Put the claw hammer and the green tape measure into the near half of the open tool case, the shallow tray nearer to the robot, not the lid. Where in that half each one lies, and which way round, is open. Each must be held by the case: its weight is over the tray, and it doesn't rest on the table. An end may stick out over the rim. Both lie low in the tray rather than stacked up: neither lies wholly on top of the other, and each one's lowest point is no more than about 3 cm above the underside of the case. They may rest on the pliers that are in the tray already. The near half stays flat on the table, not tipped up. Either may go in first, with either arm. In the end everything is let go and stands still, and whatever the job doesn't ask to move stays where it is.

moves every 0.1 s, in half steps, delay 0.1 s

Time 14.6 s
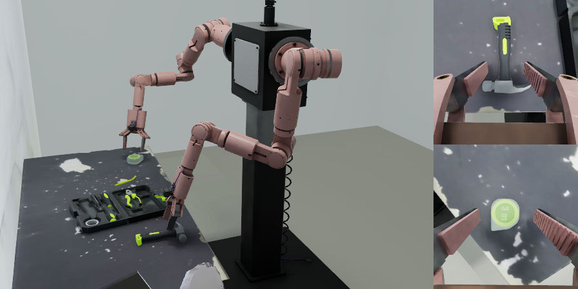C520 R405697771489594467405500530082e466618837 L460698605466594490471500596062e551635606 E500539

R502530501 L503532497
R501524498 L503526499
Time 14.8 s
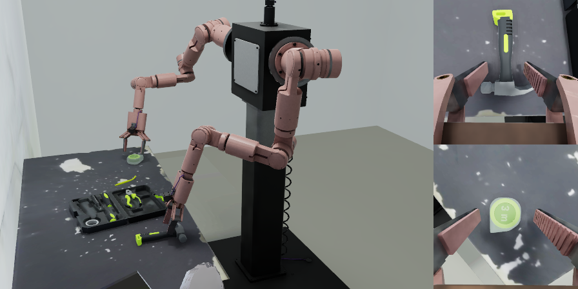C520 R405700771489594467405500530082e466619837 L460702604466594490471499596062e551635605 E500539

R501520498 L501522498
R502512501498500499460 L500512500500500500460
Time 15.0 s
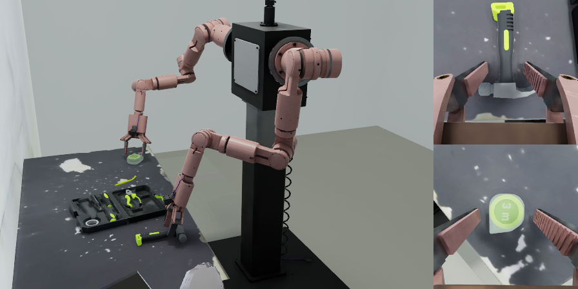C520 R406703771490594467405500530082e467620836 L461704604467594490471500596062e552636605 E500539

R500502500498500499460 L500504500500500500460
R500500500500500500460 L500500500500500500460
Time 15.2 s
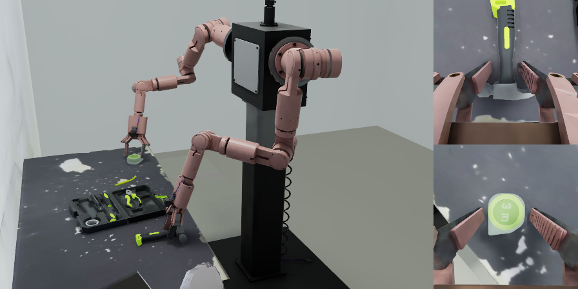C520 R405704771490594466405500530067e467620836 L461705604467594490471500596042e552636605 E500539

R500500500500500500460 L500500500500500500468
R500500500500500500460 L500500500500500500470
